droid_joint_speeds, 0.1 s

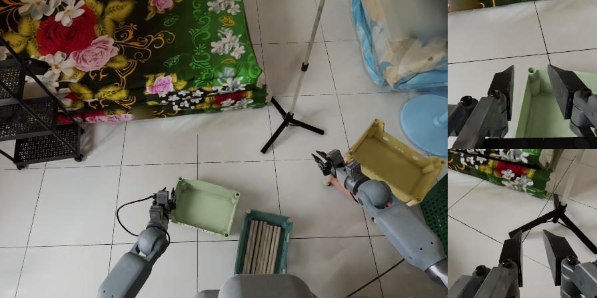R joints -26 14 -26 101 65 -16 -7, 582 -293 393, 74 40 -55, 52 -85 9, 21. L joints 80 -38 -15 -113 -54 19 -26, 486 305 265, 82 -4 -57, -6 -100 -3, 33. Camera 79 52 1532, 42 1 -91, -1 -100 -2

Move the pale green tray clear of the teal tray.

[0.12, -0.18, 0.04, -0.48, -0.19, 0.25, -0.89, 0.78, -0.03, -0.18, 0.31, -0.04, 0.28, -0.03, -0.05, 0.69]
